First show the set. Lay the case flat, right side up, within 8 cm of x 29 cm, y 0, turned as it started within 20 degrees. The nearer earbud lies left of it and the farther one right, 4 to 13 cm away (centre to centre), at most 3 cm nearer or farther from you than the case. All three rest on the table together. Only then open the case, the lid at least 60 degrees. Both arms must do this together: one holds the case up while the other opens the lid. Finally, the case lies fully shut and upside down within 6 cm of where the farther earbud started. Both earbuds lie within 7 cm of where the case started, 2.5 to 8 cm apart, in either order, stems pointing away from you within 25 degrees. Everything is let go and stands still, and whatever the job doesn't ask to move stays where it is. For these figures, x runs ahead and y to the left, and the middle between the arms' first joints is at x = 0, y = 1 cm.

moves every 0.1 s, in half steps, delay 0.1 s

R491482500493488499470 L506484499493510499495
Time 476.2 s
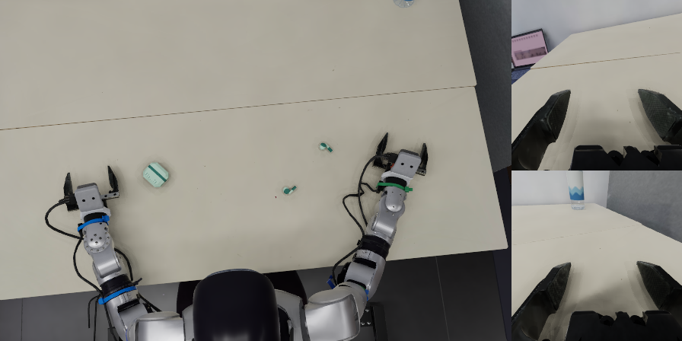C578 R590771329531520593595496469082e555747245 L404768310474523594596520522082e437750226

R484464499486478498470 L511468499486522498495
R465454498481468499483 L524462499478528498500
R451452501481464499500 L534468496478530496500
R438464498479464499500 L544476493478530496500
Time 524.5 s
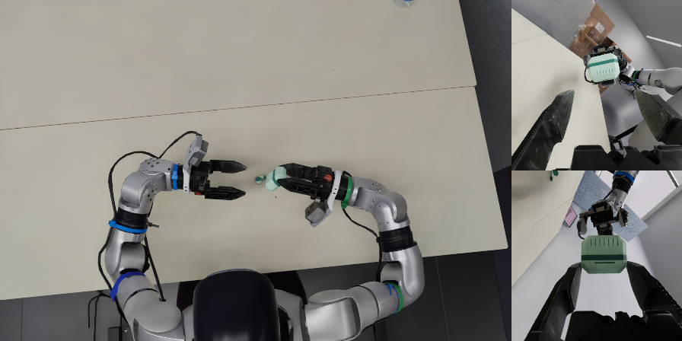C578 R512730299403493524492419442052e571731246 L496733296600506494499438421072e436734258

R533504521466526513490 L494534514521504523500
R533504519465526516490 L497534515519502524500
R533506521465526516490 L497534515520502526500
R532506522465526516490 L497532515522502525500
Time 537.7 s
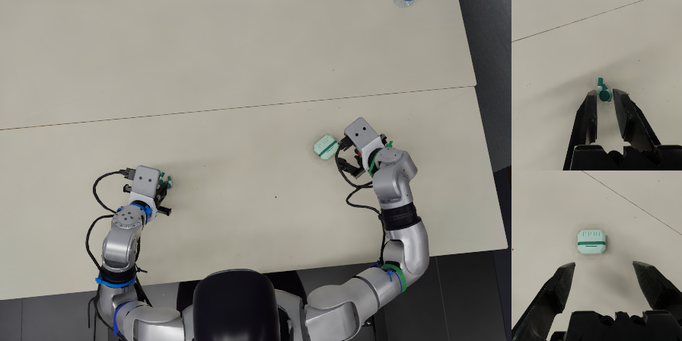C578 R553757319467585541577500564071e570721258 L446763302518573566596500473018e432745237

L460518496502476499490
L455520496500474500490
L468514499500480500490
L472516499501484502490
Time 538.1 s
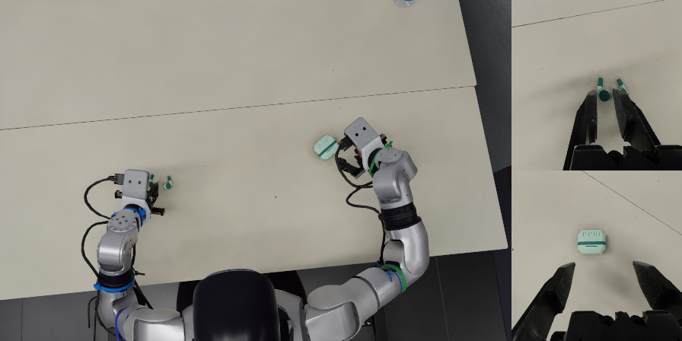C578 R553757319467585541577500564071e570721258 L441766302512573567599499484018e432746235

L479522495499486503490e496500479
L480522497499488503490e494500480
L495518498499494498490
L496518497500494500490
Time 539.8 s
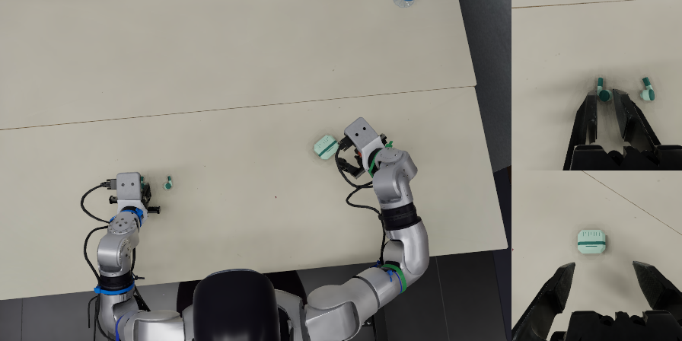C578 R553757319467585541577500564071e570721258 L435772302501573569600500498018e433747231

L503502496
hold
hold
hold
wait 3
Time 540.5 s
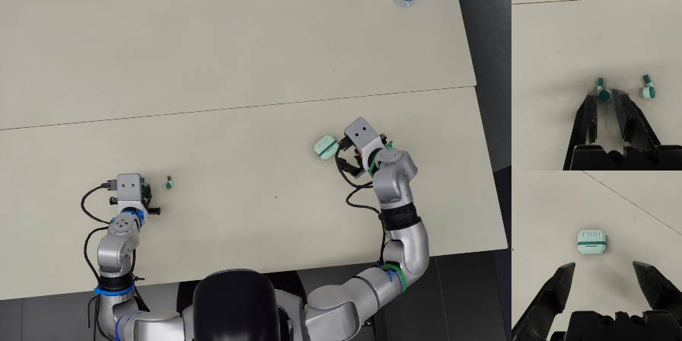C578 R553757319467585541577500564071e570721258 L435772302501573568600500498018e433747230

hold
hold
L500500500500500500520
L500500500500500500520
L500500500500500500515
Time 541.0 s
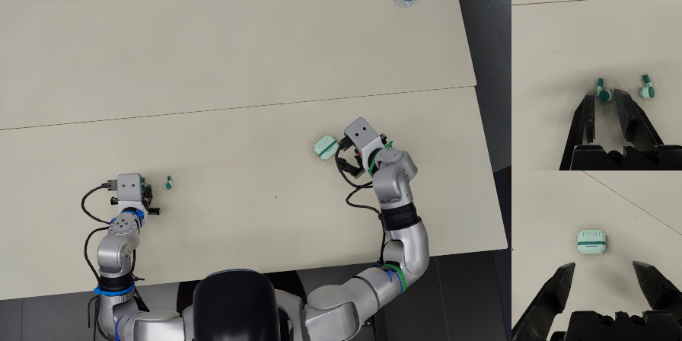C578 R553757319467585541577500564071e570721258 L436772302501573568600501498035e433747230

hold
hold
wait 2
L501478497502504499500
L499456494504510498500
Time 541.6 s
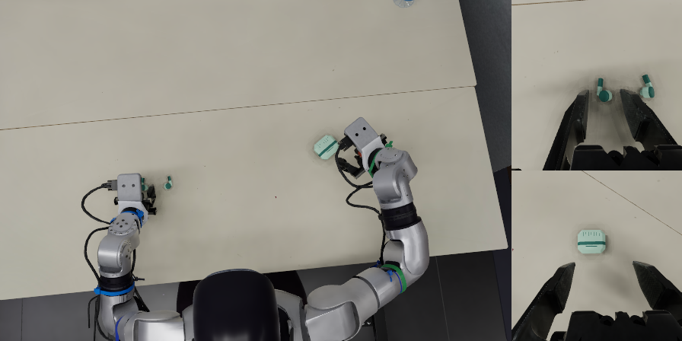C578 R553757319467585541577500564071e570721258 L436771301502573569600501497036e431745230

L499442489508520498500
L502438487510528497500
L506442486512532496500
L509444486513532495500e456450467
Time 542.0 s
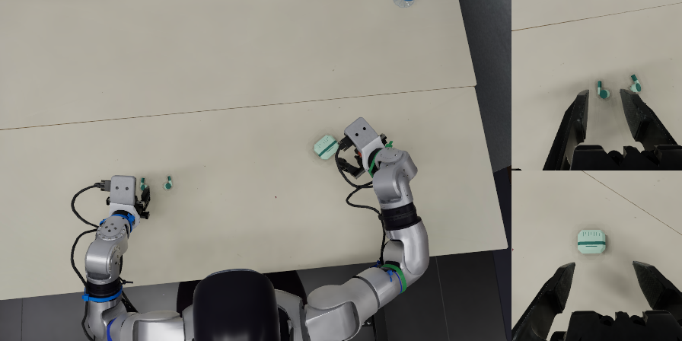C578 R553757319467585541577500564071e570721258 L435763299510570570599501485036e427742229

L505464493509520495500e472466476
L505478502507508496500
L501490506504500495500
L496492505
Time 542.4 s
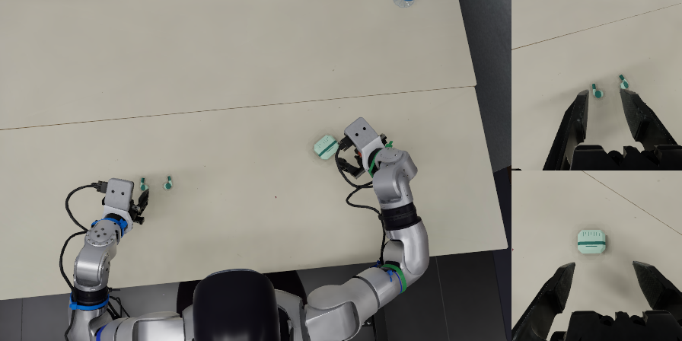C578 R553757319467585541577500564071e570721258 L437758298520567571596501473036e422736225

L495494503
L492494502
L492496502
L494496501
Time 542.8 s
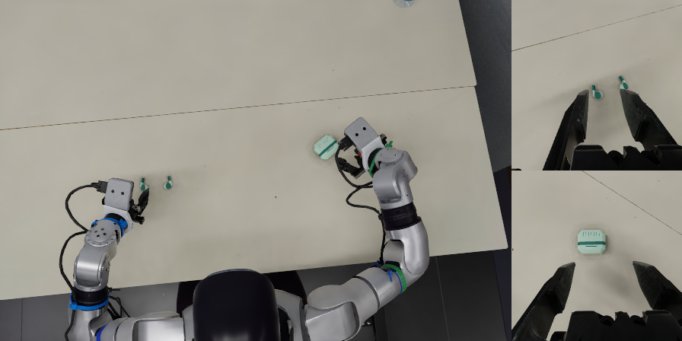C578 R553757319467585541577500564071e570721258 L437757298520567572596500473036e422736225

L493496504
L492496502
L492496502
L492496502
L492496502
L492496502
L492496502
L492496502
L494498501
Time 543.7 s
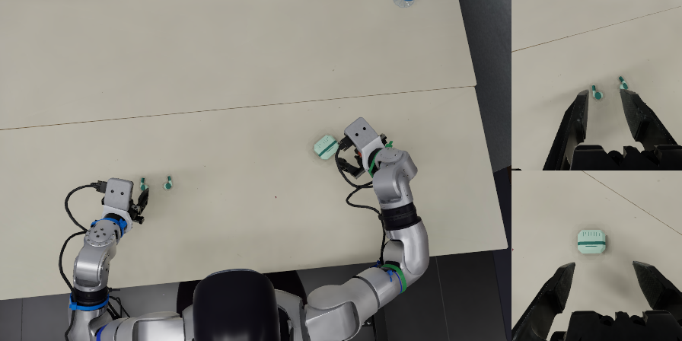C578 R553757319467585541577500564071e570721258 L436757298520566572596500473036e422736225

L496500500
hold
hold
hold
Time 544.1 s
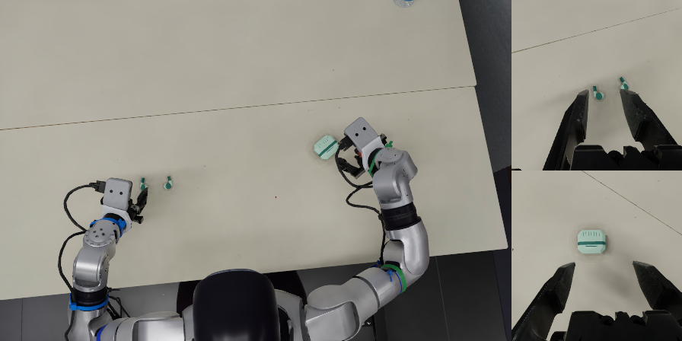C578 R553757319467585541577500564071e570721258 L436756298520566572596500474036e422736225

hold
hold
hold
hold
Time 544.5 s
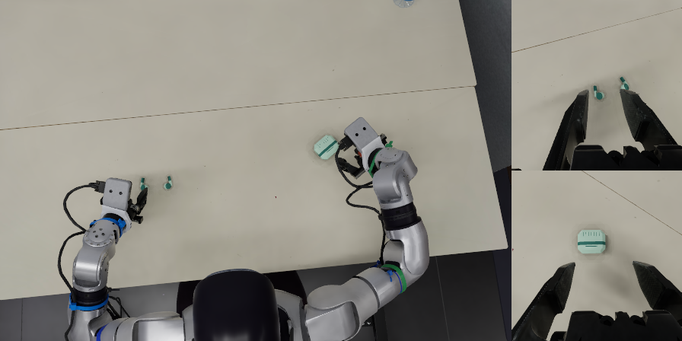C578 R553757319467585541577500564071e570721258 L436757298519566572597500474036e422736225

hold
hold
hold
hold
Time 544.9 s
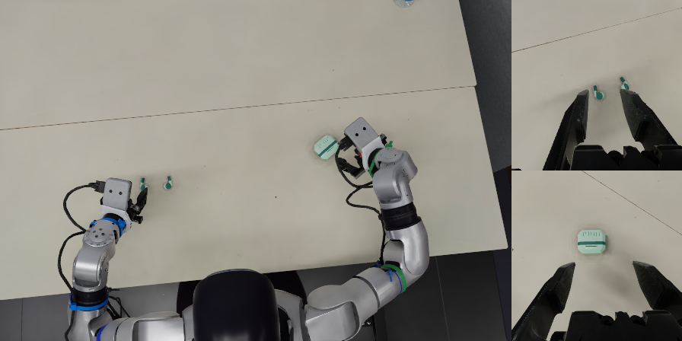C578 R553757319467585541577500564071e570721258 L436757298519566572597500474036e422736225

hold
hold
hold
hold
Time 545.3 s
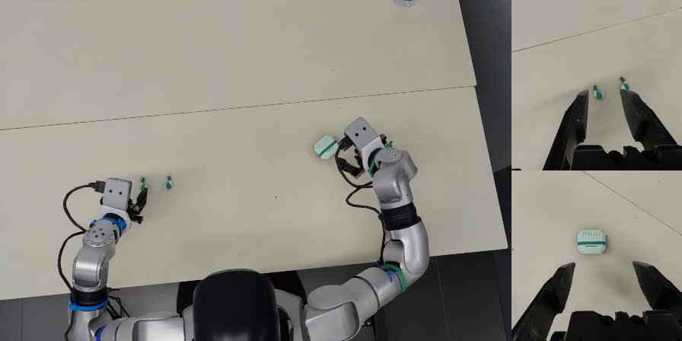C578 R553757319467585541577500564071e570721258 L436757298519566572597500474036e422736225

done
